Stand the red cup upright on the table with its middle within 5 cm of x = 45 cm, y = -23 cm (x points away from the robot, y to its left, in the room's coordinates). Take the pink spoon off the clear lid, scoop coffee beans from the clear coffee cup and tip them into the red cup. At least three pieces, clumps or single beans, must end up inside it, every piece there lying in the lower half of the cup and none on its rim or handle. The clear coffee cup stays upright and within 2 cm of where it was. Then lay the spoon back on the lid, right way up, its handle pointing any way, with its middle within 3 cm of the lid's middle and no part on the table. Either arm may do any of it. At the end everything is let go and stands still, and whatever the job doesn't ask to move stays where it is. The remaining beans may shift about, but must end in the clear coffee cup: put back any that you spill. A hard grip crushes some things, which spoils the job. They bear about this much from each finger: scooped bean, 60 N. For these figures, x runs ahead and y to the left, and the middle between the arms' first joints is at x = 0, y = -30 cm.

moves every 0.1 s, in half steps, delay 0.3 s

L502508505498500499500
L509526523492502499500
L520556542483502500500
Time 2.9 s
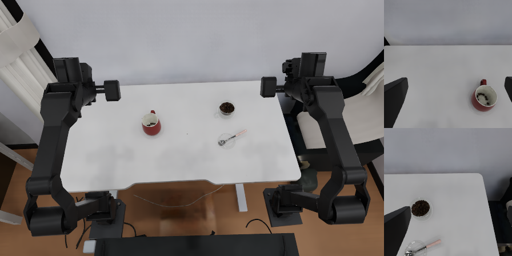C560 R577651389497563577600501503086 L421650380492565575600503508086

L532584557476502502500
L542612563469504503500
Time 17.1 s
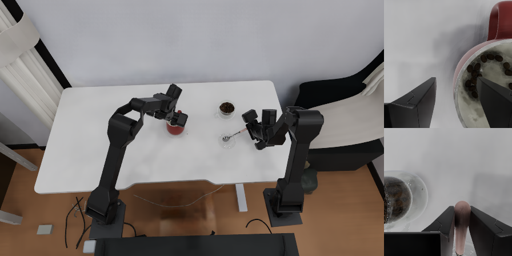C560 R570744400477573565543567440009 L472741409492594533594518471036

L502422484504506495511
L504406484505508493506
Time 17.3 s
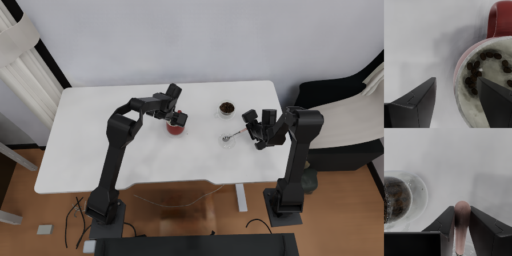C560 R570744400477573565543567440009 L472739408492594533594518470037

L503394493508510490511
L503390499511512489507
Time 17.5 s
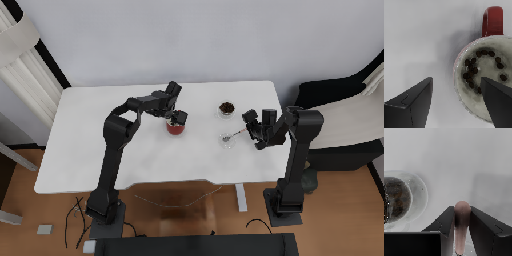C560 R570744400477573565543567440009 L472732407494594534594517470044

L504388500511514487512
L504388500511516487507
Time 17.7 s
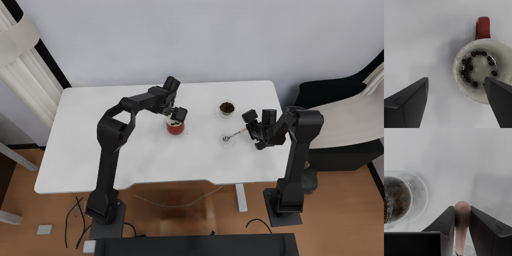C560 R570744400477573565543567440009 L472722406497593536593515468051

L504386501511516487511
L502388501511516487507
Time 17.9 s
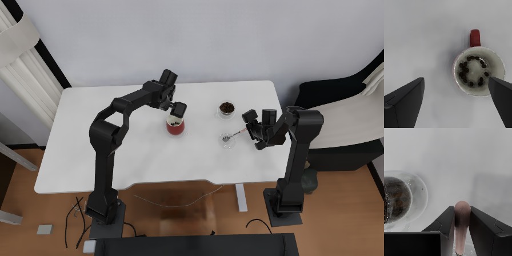C560 R570744400477573565543567440009 L473714406501592539593513465057

L504386501511514487512
L504388500511514487507
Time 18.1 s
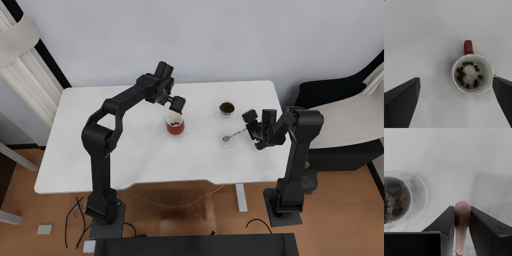C560 R570744400477573565543567440009 L473700406509590542591510459066

L504386500511514487510
L503388499509516486506
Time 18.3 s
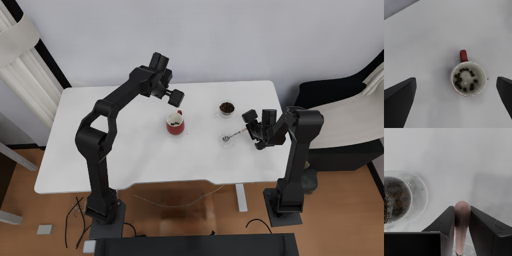C560 R570744400477573565543567440009 L473689406515588545589508455073

L503400499509514488500
L503414499508512490500
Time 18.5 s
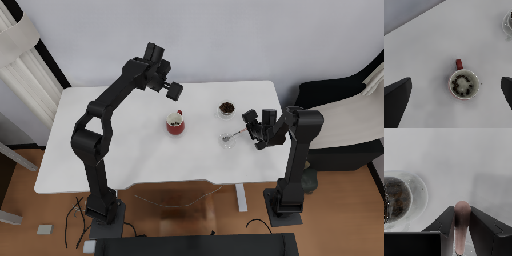C560 R570744400477573565543567440009 L474678407521585548587506451081

L503442499507508494500
L503462499504506495500
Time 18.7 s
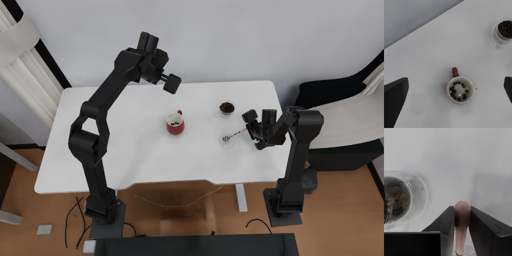C560 R570744400477573565543567440009 L474669407526583549585504448086

L502484501
L502494501
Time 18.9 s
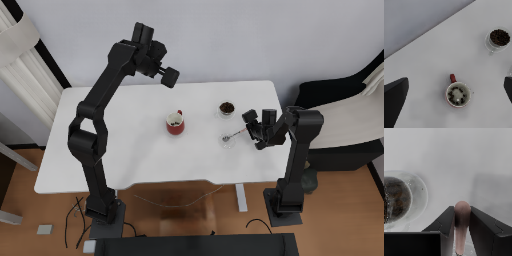C560 R570744400477573565543567440009 L474660407531581550583502445086

hold
hold
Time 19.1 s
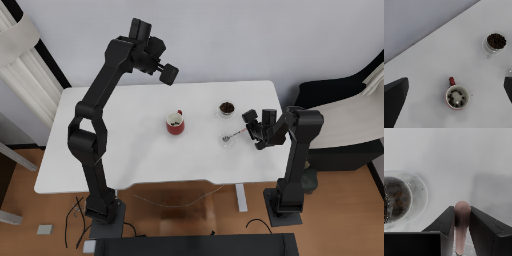C560 R570744400477573565543567440009 L475656407534579551582502443086

hold
hold
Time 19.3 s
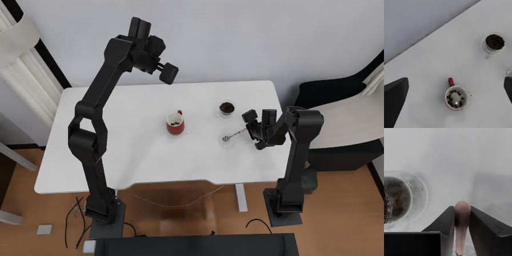C560 R570744400477573565543567440009 L475656407534579551582501443086

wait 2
R500492500
R500484500499500504491
R500466511
R499456519
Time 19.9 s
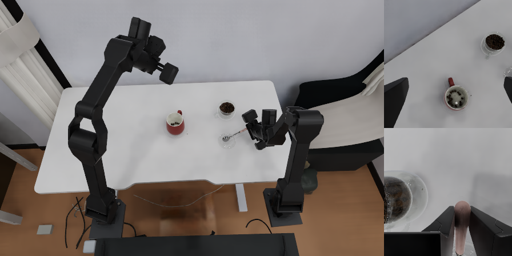C560 R570744400477573565543567440009 L475656407534579551582501443086

R496438545504498495491
R497432559506496489491
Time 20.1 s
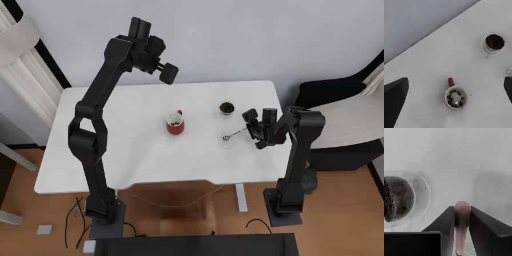C560 R570742401476573564543567440009 L475656407534579551582501443086

R497432570508496484491
R497436576510496478491
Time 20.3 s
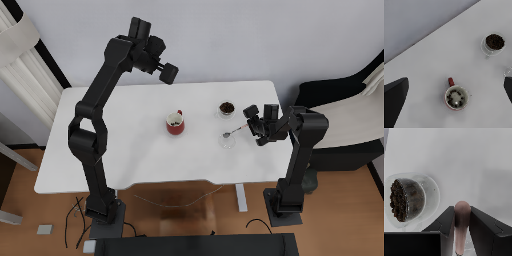C560 R569737404476573564543567440009 L475656407534579551582501443086

R496442571512496475491
R497448565513496471491
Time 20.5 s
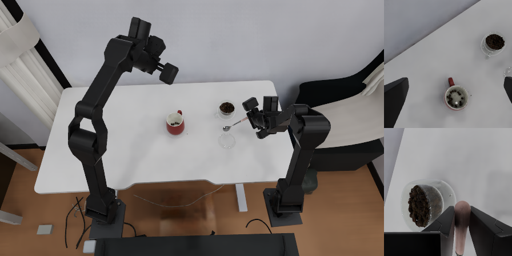C560 R569731410477572565546567442009 L475656407534579551582501443086

R498458555517496468491
R500462549517496466491
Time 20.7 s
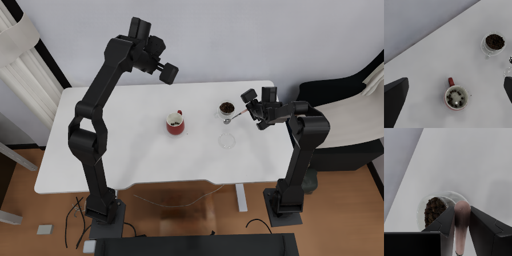C560 R569726416481572567551566444009 L475656407534579551582501443086

R500462545518496464491
R500462545518498464491
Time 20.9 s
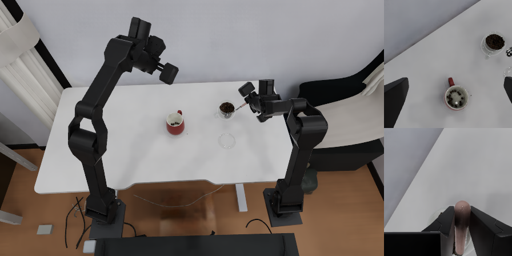C560 R569719424488569571560562450009 L475656407534579551582501443086

R498464544520498465491
R498464544520496465491
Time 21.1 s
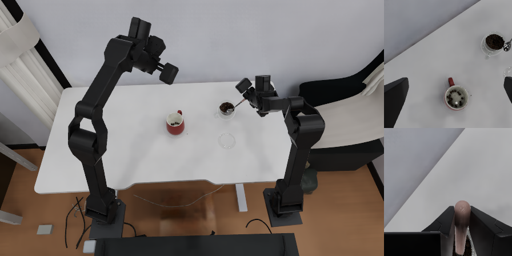C560 R569716429495566575568557454009 L475656407534579551582501443086

R500468540516496470491
R497472535514498473491
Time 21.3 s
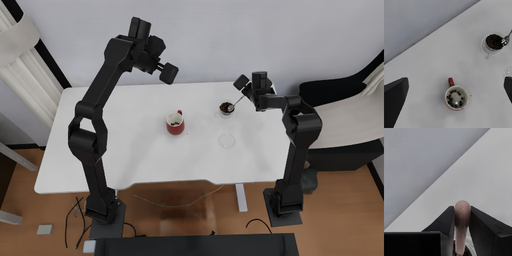C560 R569712434502562579576550459009 L475656407534579551582501443086

R500482523509498482491
R501486515507498488491
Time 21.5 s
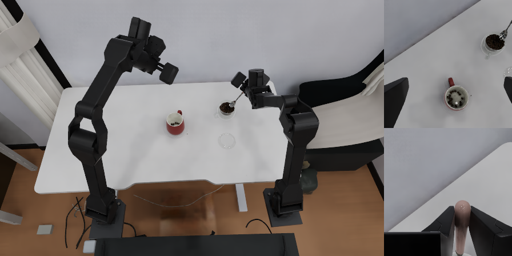C560 R568710437506557582581545462009 L475656407534579551582501443086

R502494507502500494491
hold
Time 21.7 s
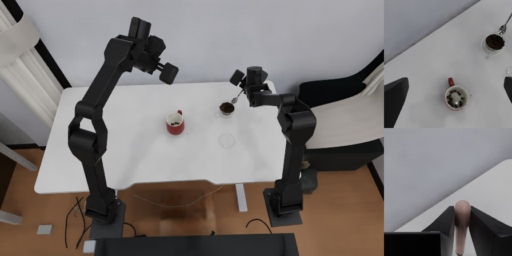C560 R569707441510553584585539465009 L475656407534579551582501443086

hold
hold
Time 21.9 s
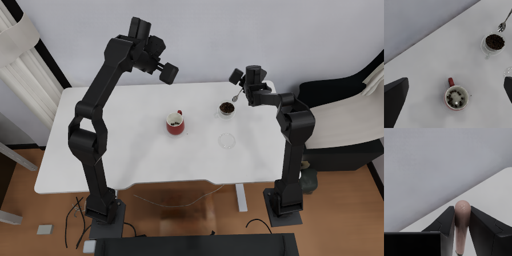C560 R568705443512550586588536467009 L475656407534579551582501443086

hold
R496502499501498496491
